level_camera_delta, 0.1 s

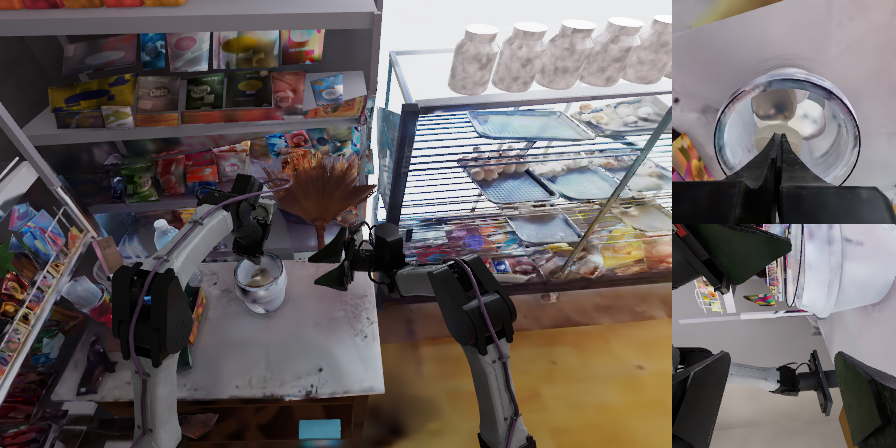R -57 687 516, -98 10 15, 10 100 -2, 86. L -213 698 557, 9 92 37, 97 0 -23, 0. Camera 825, -1 71 70, 100 1 0

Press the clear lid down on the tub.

R500500500500500500501 L502496487489501503500
